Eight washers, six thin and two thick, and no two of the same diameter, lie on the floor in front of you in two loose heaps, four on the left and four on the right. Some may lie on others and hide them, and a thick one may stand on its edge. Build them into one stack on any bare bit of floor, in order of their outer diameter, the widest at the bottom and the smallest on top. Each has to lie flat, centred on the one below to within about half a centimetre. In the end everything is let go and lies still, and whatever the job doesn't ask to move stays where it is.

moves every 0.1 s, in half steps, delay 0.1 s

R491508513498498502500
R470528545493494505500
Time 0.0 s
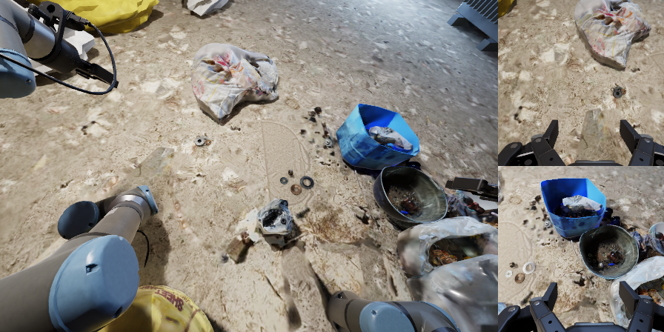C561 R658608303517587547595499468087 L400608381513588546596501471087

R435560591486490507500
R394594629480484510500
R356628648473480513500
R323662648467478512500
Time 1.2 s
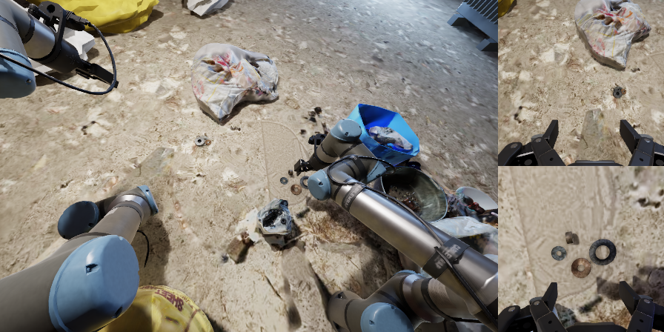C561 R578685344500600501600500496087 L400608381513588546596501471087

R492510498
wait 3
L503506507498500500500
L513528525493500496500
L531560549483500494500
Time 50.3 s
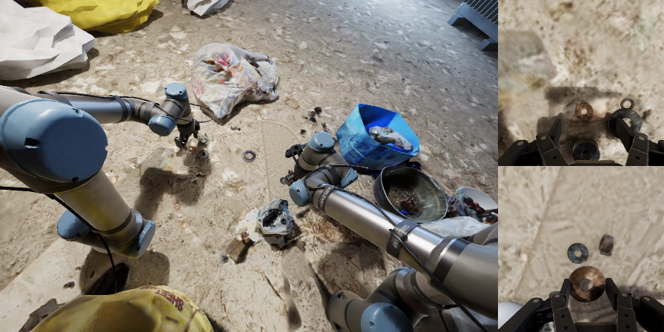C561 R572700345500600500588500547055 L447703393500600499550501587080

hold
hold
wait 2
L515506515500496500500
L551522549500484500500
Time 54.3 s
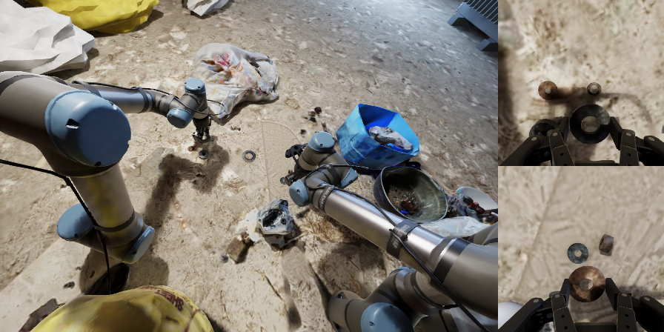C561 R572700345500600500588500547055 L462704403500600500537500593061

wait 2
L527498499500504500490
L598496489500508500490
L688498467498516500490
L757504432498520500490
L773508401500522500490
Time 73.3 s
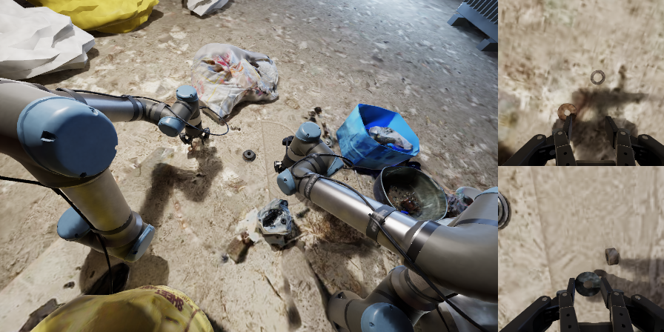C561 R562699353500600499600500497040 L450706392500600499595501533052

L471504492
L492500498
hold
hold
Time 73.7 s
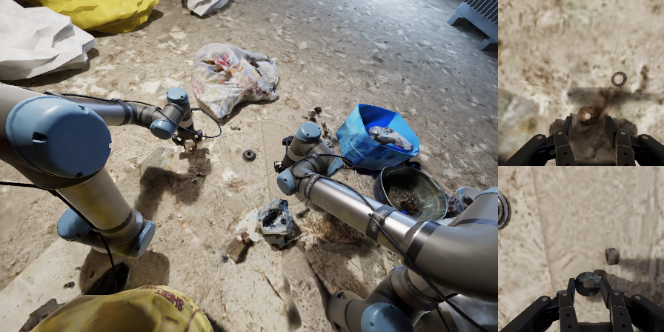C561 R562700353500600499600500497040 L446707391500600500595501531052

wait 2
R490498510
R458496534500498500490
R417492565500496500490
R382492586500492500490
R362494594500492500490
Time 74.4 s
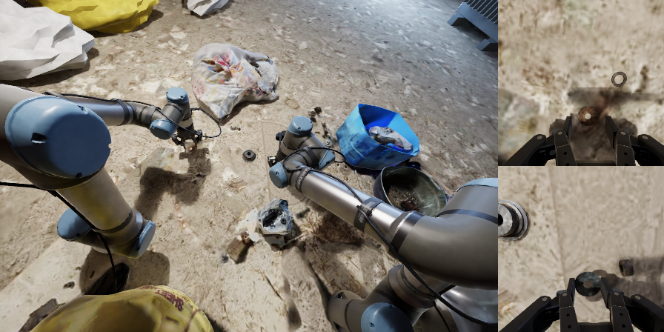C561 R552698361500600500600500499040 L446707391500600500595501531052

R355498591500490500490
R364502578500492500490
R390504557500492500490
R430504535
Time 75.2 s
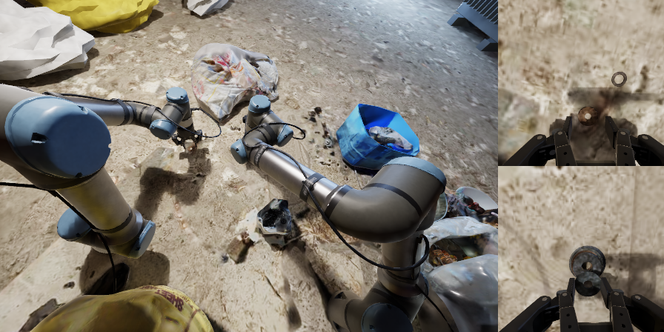C561 R520698380500600500600500505040 L446707391500600500595501531052

hold
R501508506 L500506500
R501516516 L500512500
R501522525 L500516500
R501522525 L500516500
R501514515 L500510500
R501512506 L500512500
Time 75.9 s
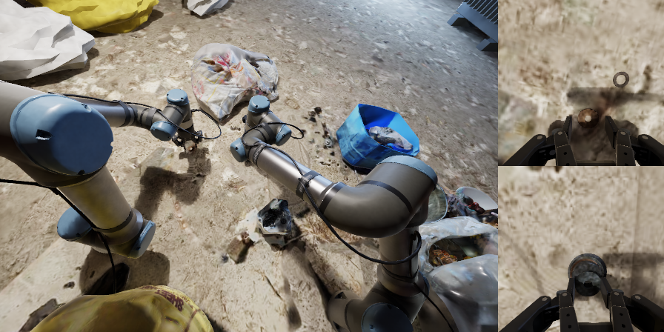C561 R520702384500600500600500505040 L446709391500600500595500531052

R502514502 L500516500
R502514502 L500516500
R502510500 L500510500
R502504500 L500504500
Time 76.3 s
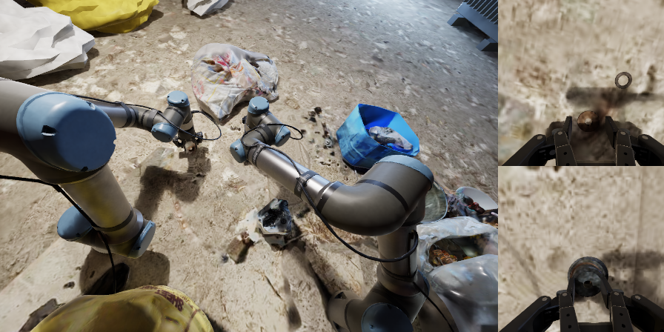C561 R520704384500600500600500505040 L446711391500600500595500531052

hold
R502502500500500500514 L500502500500500500472
R502502500500500500513 L500502500500500500472
R500502500500500500513 L500502500500500500472
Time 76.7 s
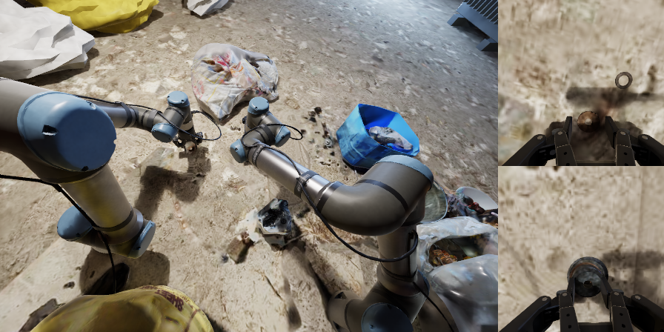C561 R520704384500600500600500505048 L446711391500600500595500531037

R500500500500500500506 L500502500500500500487
L500502500500500500491
L500502498500500500491
L500502498500500500491
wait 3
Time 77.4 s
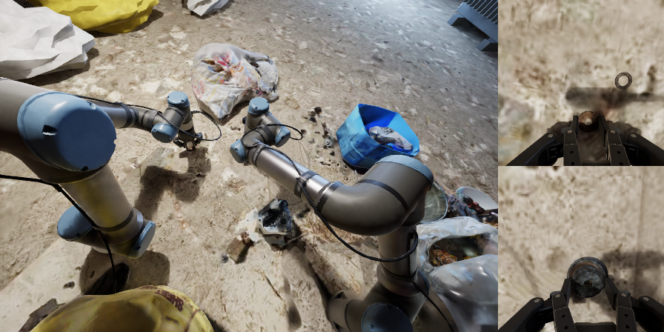C561 R520704384500600500600500505054 L446711391500600500595500531032

hold
R500488500 L500490498
R500476500 L500478498
R509456498500500500493 L509456498
R515442495500500500493 L518442502
R515456495500500500493 L518458502
R507478497 L510480502
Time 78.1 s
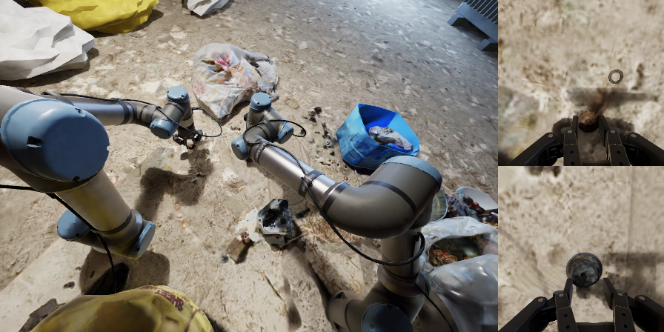C561 R522697383500600499600500505047 L448703391500600500595501531032

R500496502
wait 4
R515500497
R550502486
R598506471500496500500
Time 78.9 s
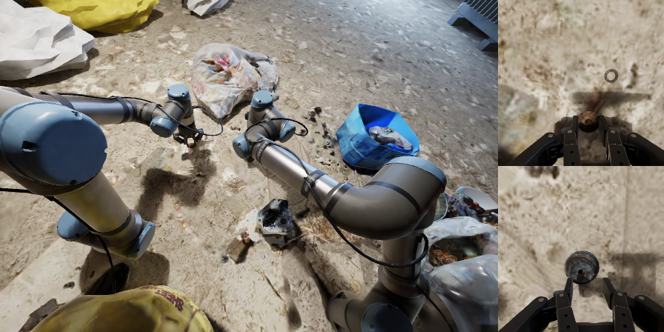C561 R525697383500600499600500505047 L448703391500600500595500531032

R638510453
R662516435502494500500
R669520420502494500500
R656520415502494500500
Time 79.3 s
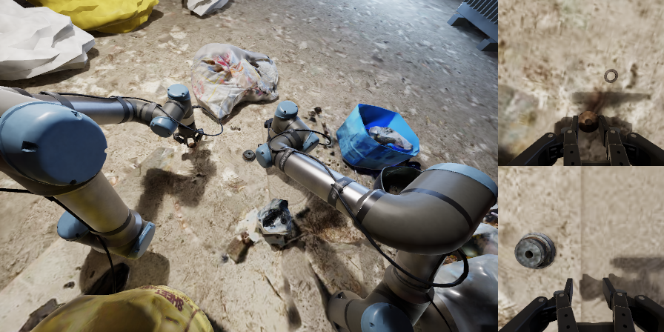C561 R553700372500600500600500509047 L448703391500600500595500531032

R628516424500496500500
R582510447
R538504475
R509500494
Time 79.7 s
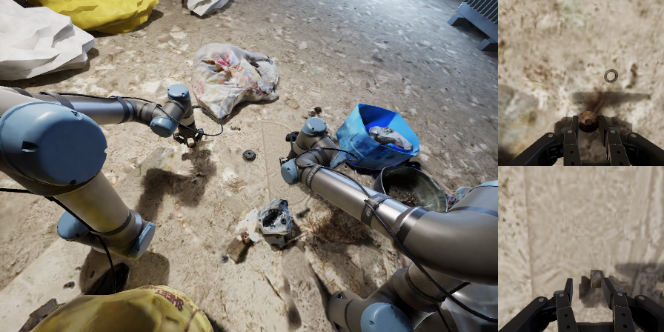C561 R570702361500600500599500511047 L448703391500600500595500531032

hold
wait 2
L518498504
L567492514500498500490
L637486520500496500490
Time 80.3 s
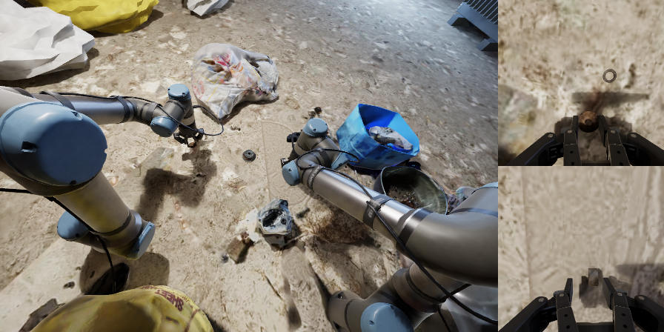C561 R570702361500600500599500511047 L452702392500600500595500532032

L704482513500492500490
L747482489500492500490
L763486460500492500490
L750492435498492500490
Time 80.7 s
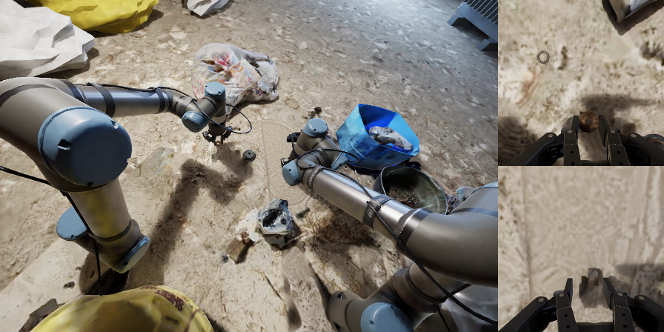C561 R570702361500600500599500511047 L494698391500600501593500536032

L707498428498492500490
L634502442
L559504471
L514504493
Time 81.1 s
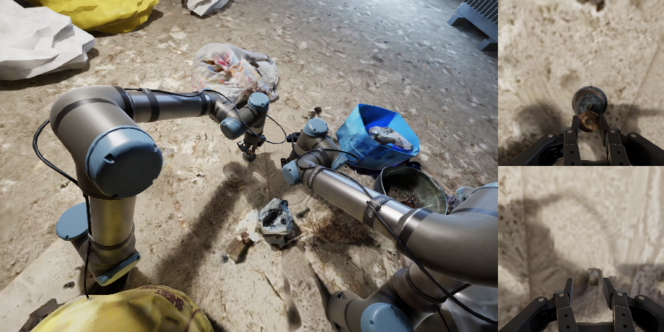C561 R570702361500600500599500511047 L522697381500600500592500539032

L500504500
L498504500
L498504500
L498504500
L498504500
L498504500
L498504500
L498504500
L498504500
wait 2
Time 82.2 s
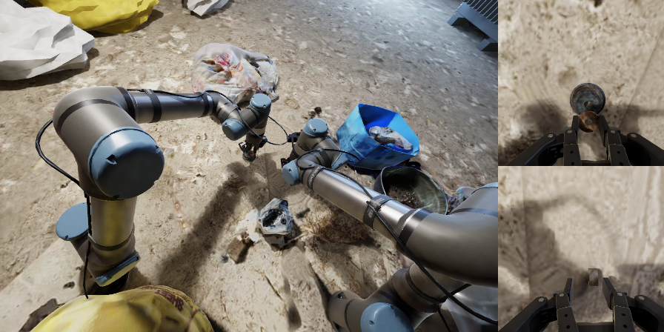C561 R570702361500600500599500511047 L522697381500600500592500539032

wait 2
R500510500 L496508507
R500520500 L494518517
R500528500 L491524523
R500528500 L492522521
R496520499 L496518511
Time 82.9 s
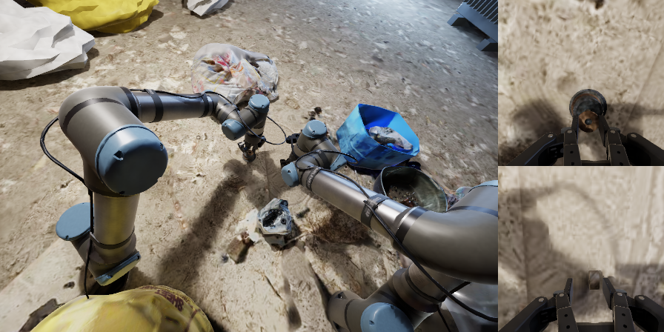C561 R570705361500600500599500511047 L521701384500600500592500539032

R492516498 L499518504
R482506496 L500512500
R476500495 L500508500
R480496496
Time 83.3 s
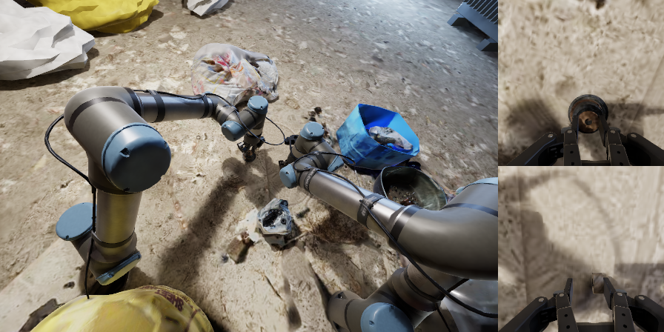C561 R569707361500600500599500511047 L521703385500600500592500539032

R482496498
R482494498
R480494498
R488496500 L500500500500500500514
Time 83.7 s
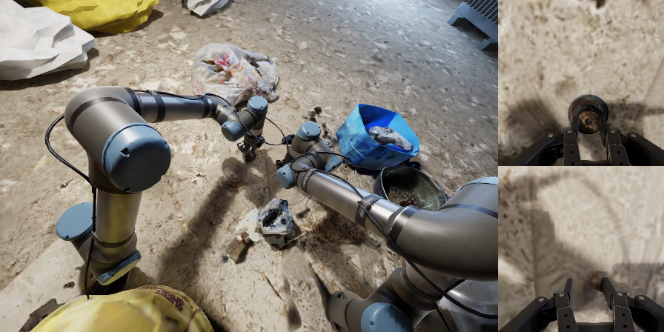C561 R565706360500600500599500511047 L521704385500600500592500539032

R494498501 L500500500500500500513
L500500500500500500513
L500500500500500500506
hold
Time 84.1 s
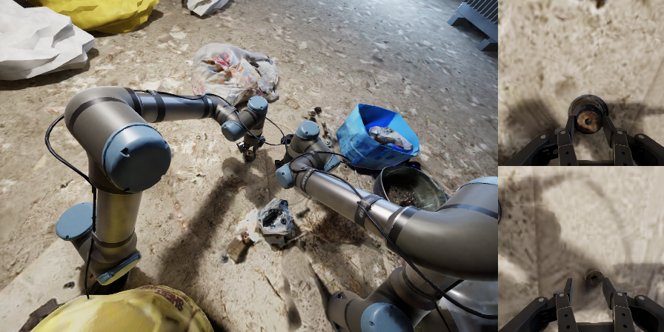C561 R564705361500600500599500511047 L521704385500600500592500539046

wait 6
R500488500 L500488500
R500476500 L500476500
R500456500 L493454503500500500495
R500444500 L486438509502500500495
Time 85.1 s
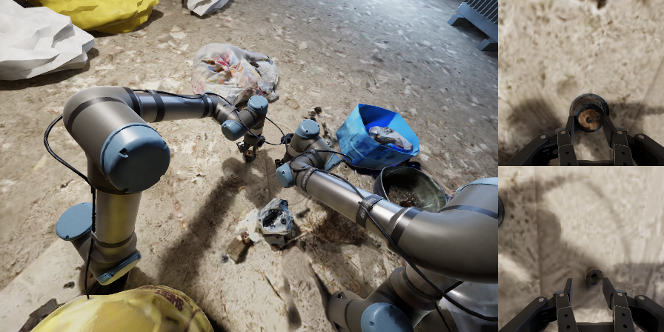C561 R564702360500600499599500511047 L520701384500600499592501539046

R500458500 L488454508502500500495
R500480502 L495476505
L502494502
L502494502
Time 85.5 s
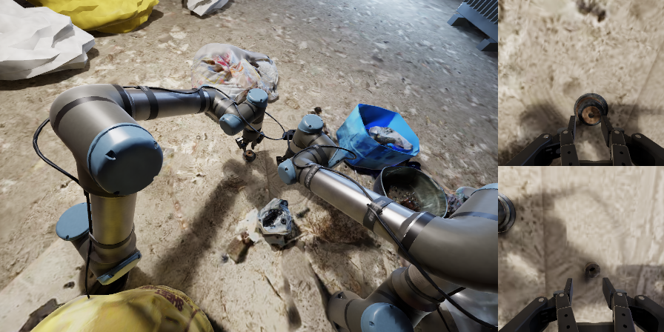C561 R564697360500600500599500511047 L518696385499600500592501539040

L502494502
hold
hold
hold
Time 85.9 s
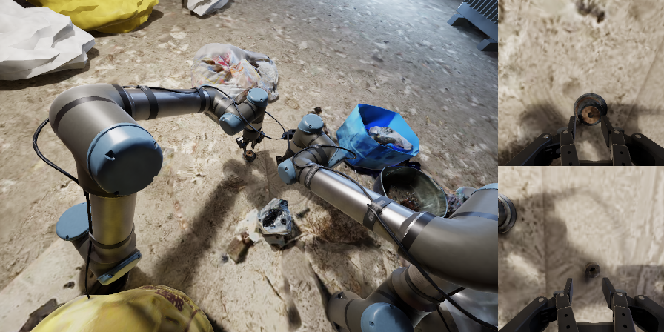C561 R564697360500600500599500511047 L519695385500600500592500539040

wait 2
L472506519500496500500
L399518565500488500500
L304536611500478500500
L229548626500470500500
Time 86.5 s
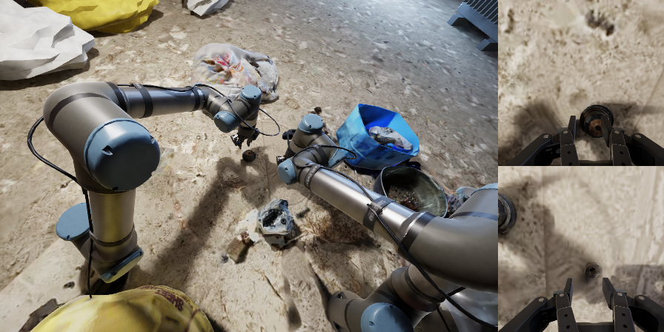C561 R564697361500600500599500511047 L503698395500600500589500545040

L311534576500478500500
L312532553500478500500
L323532535500480500500
L316532530498480500500
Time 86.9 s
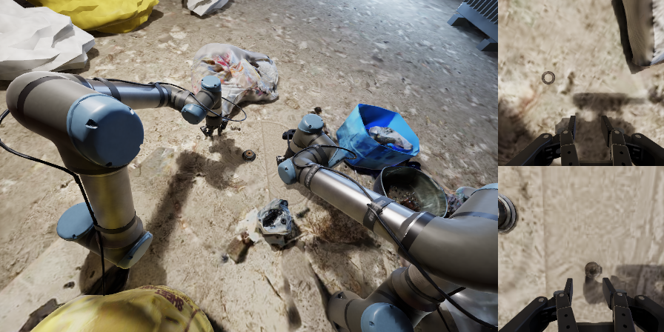C561 R564697361500600500599500511047 L463704409500600500581500558040

L417516508500490500500
L480504500
hold
hold
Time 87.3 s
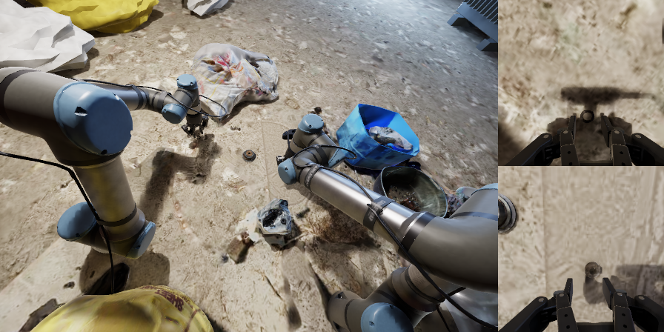C561 R564697361500600500599500511047 L453706410500600500579500562040

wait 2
R506518501500508500500
R520554504500524500500
R524570505500530500500
R518550502498520500500
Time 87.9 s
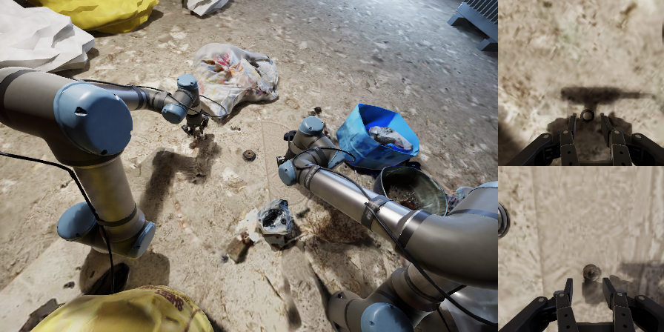C561 R567704361500600500600500499047 L453706410500600500578500562041

R504516499
R500504498
hold
hold
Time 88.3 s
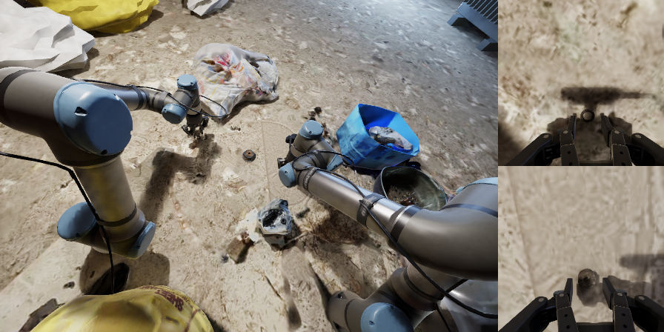C561 R567706361500600499600500497047 L453706410500600500578500562041

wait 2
L500512500
L500522500
R500510502 L500528500
R500520502 L500522500
R500518500 L500514500
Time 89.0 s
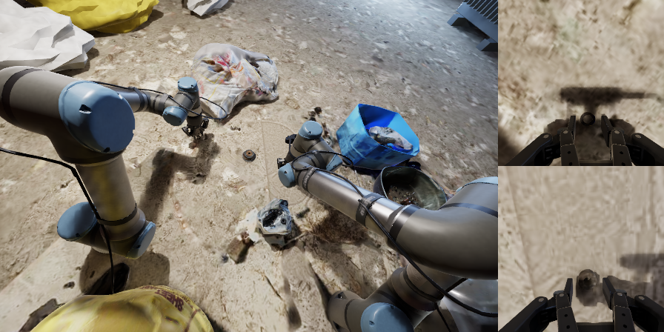C561 R567707362500600500600500497047 L453710410500600500578500562041

R502516498 L500508498
R502516498 L500506498
R502514498 L500504500
R502510498
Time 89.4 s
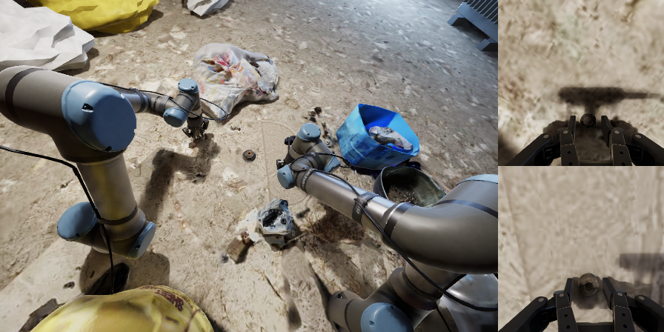C561 R567710361500600500600500497047 L453711410500600500579500562041

R500504498500500500472 L500502500498500500472
R500502500500500500472 L500502500498500500472
R502500498500500500472 L500502502500500500472
R502500500500500500489 L500502502500500500487
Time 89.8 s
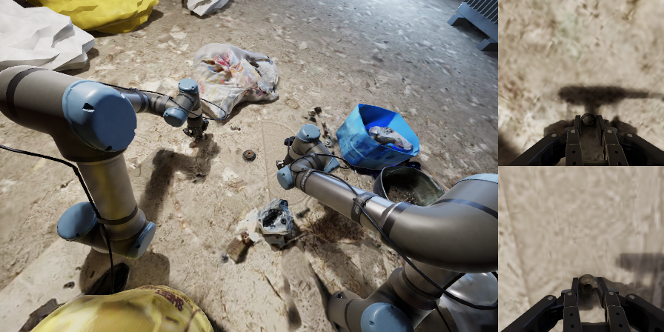C561 R567710361500600500600500497029 L453711410500600500579500562021

R502500498500500500490 L498502502500500500492
R500500500500500500490 L498502500500500500492
R500500500500500500490 L498502502500500500492
L500500502
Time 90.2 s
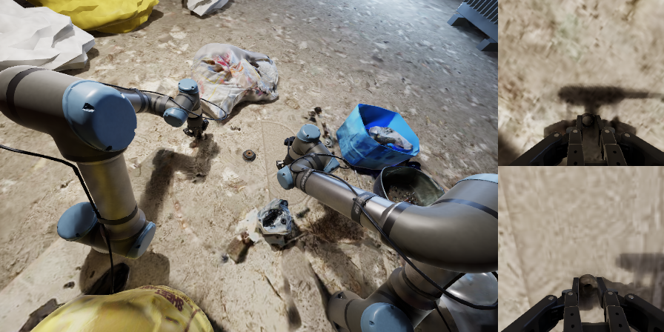C561 R567710361500600500600500497029 L453711410500600500579500562021

L500500500
L498502500
L498502502
R502488498 L500490502
R502476498 L500476502
R493454505 L507456497
R483444511 L515444497
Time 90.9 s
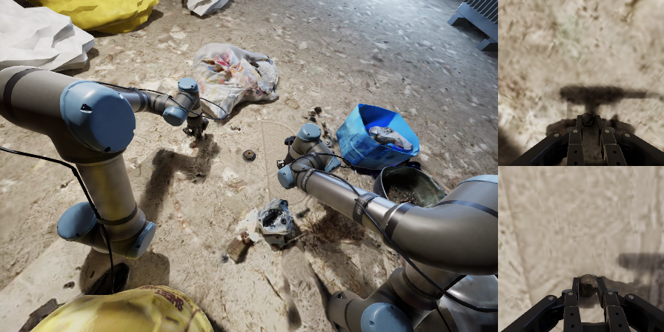C561 R567707361500600499600500497029 L453708409500600500579500562021

R484458509 L515460497
R493480503 L508480502
hold
hold
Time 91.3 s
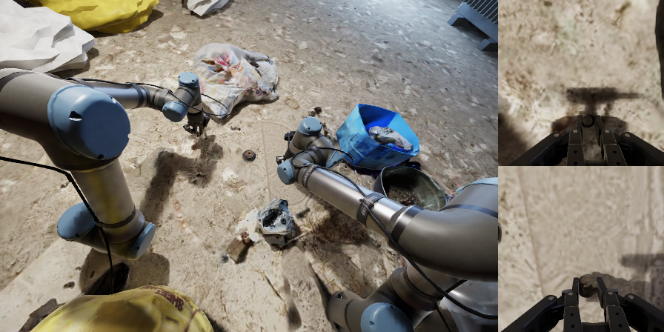C561 R565702362500600500600500497029 L455703409500600500579500562021

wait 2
R489496506
R456492526
R410486549
R370484565
R348482567
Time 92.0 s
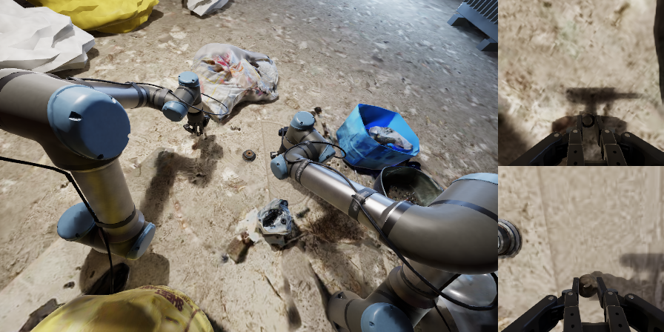C561 R552699369500600500600500497029 L455702409500600500579500562021

R341484561
R349486549
R375490534
R419496518
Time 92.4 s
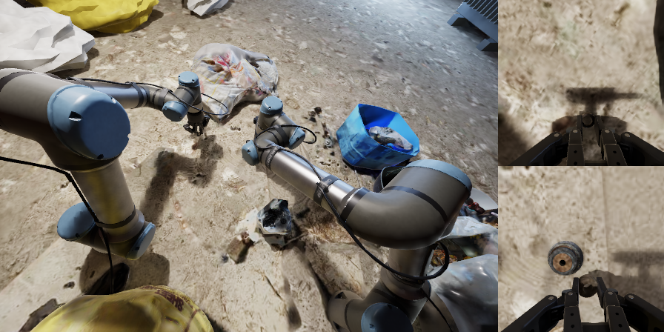C561 R528696378500600500600500497029 L455702409500600500579500562021

R464502507
R491504502
hold
hold
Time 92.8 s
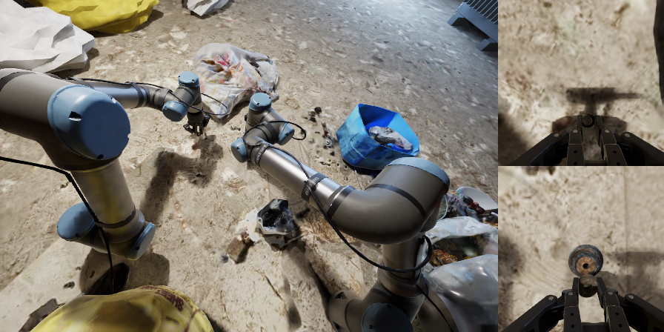C561 R520696380500600500600500497029 L455702409500600500579500562021

hold
hold
R500508508
R501516516
R501522525
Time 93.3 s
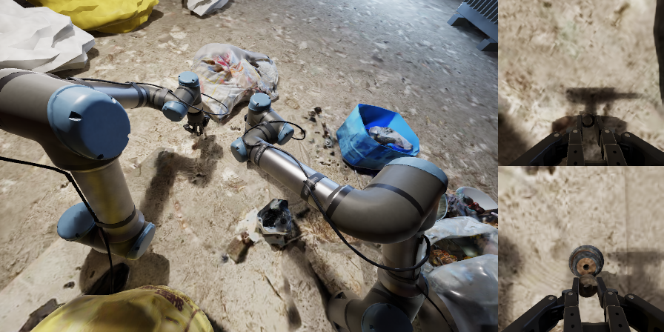C561 R520697381500600499600500497029 L455702409500600500579500562021

R501520525
R502514519
R502512509
R502514502
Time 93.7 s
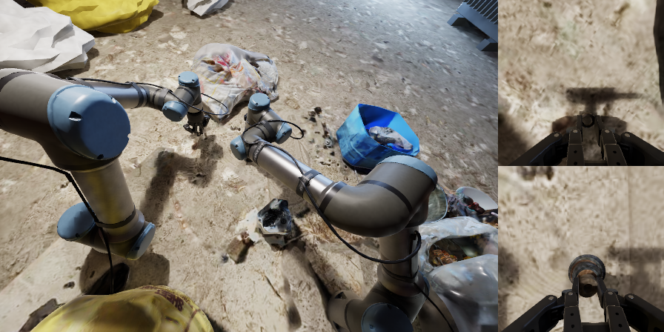C561 R520700384500600499600500497029 L455702409500600500579500562021

R500514502
R502510500
R502504500
hold
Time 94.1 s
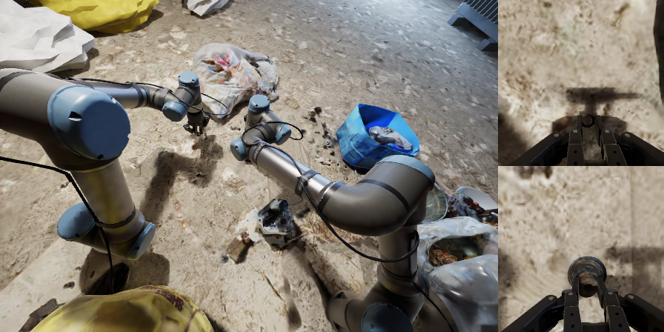C561 R520702385500600499600500497029 L455702409500600500579500562021

R500500500500500500514
R500500500500500500512
R500500500500500500512
R500500500500500500505
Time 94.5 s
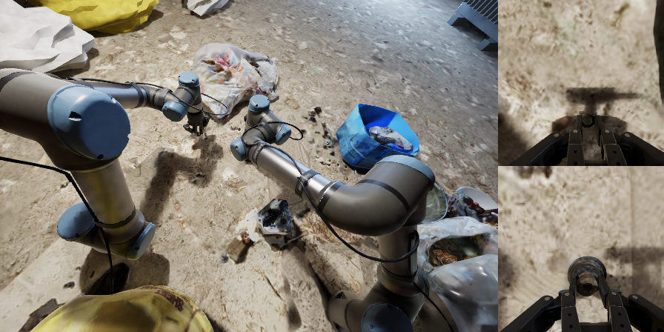C561 R521702385500600499600500497041 L455702409500600500579500562021

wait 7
R500488500
R500476500
R509456496500500500540
R516442493502500500540
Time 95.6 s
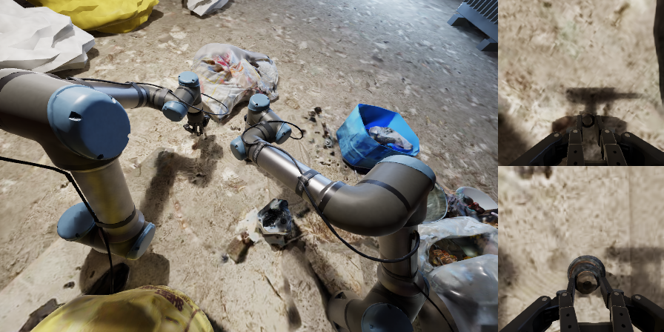C561 R521699384500600499600500497041 L455702409500600500579500562021

R513456495502500500540
R507480497500500500533
R502496500500500500520
R500498500500500500507
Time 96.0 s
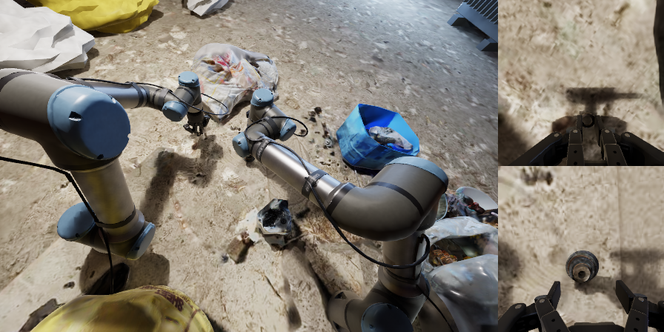C561 R522694383500600499600500497086 L455702409500600500579500562021

hold
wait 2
R515492497
R553478482
R604458458
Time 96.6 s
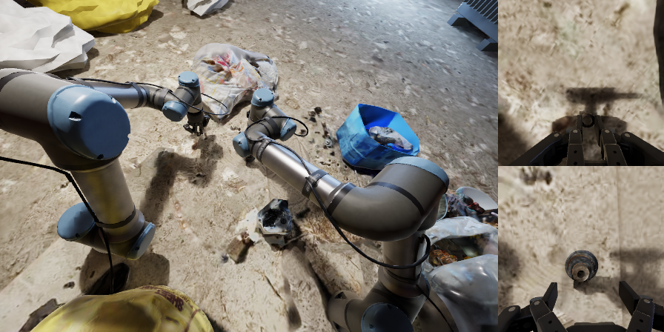C561 R525693382500600499600500497087 L455702409500600500579500562021

R648446434
R673444413
R678454397
R665466393
